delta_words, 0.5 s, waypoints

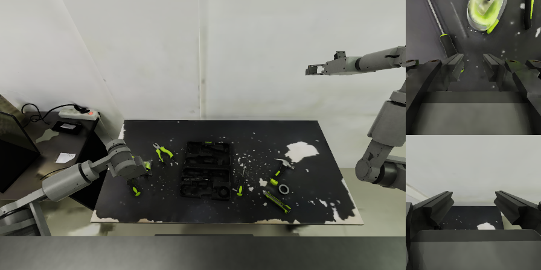R 442 457 633, -1 67 74, 100 1 1, 73. L -292 859 364, -4 99 9, 92 0 39, 36. Base. Camera 919, 0 81 59, 100 0 0

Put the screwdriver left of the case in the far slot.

R right 0 L left 47 down 3 near 7 tipaway 2 ccw 19 tipleft 1 open 1
